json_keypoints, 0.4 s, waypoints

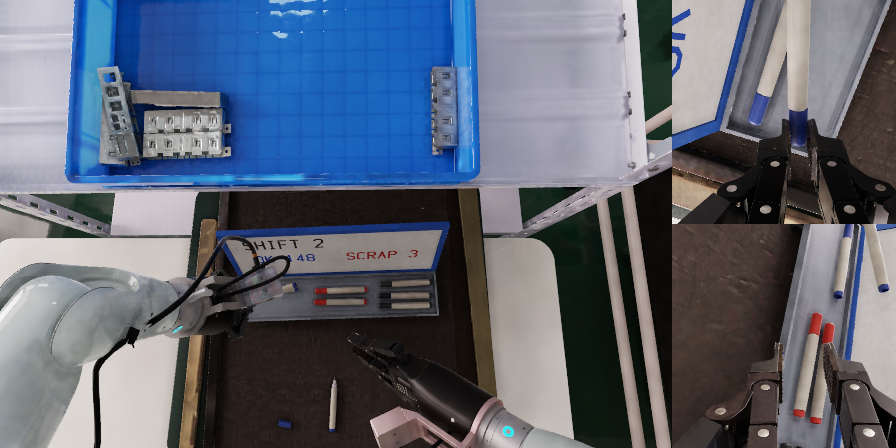R 410 20 135, 35 71 -61, 69 25 68, 23. L 473 219 113, 9 -11 -99, -92 -39 -4, 10. Camera 452 25 871, 22 6 -97, 5 -100 -5
{"right": {"points": [368.6, -64.7, 209.0, 395.4, 15.1, 120.8, 425.4, 25.7, 150.1]}, "left": {"points": [462.4, 232.4, 231.3, 459.1, 213.0, 112.0, 486.3, 224.5, 113.1]}}

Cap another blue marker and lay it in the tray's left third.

{"right": {"points": [381.1, -61.6, 213.1, 406.0, 16.3, 122.6, 441.8, 21.3, 147.3]}, "left": {"points": [460.9, 235.5, 213.4, 466.3, 227.3, 93.3, 485.9, 230.4, 95.7]}}
